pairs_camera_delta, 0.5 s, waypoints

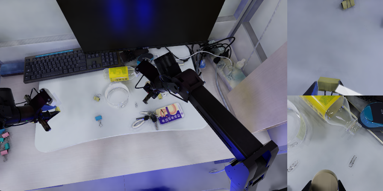R 26 -42 722, -40 -2 92, 62 -75 25, 29. L -350 58 730, 47 -5 88, 65 70 -30, 25. Camera 814, 0 -40 -92

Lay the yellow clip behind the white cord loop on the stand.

R: position x=-53 y=+10 z=-1 rotation rx=-0.7 ry=+0.4 rz=+3.7 grip=-6 | L: position x=-19 y=-32 z=+27 rotation rx=+0.2 ry=+5.2 rz=+7.1 grip=-7
